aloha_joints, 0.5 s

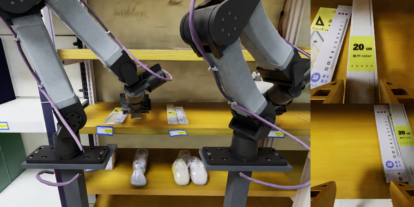R joints -63 49 16 -27 -44 -50, 186 -341 63, 79 0 -62, 0 -100 0, 55. L joints -61 76 26 -16 -46 -57, 220 77 51, 77 9 -63, 11 -99 0, 34. Camera -414 -8 282, 95 2 -31, 2 -100 0
[-1.063, 1.321, 0.462, -0.274, -0.803, -0.988, 0.37, -1.098, 0.862, 0.284, -0.467, -0.768, -0.873, 0.59]

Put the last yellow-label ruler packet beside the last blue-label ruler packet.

[-0.687, 0.725, 0.190, -0.234, -0.508, -0.460, 0.32, -1.098, 0.862, 0.284, -0.467, -0.768, -0.873, 0.60]
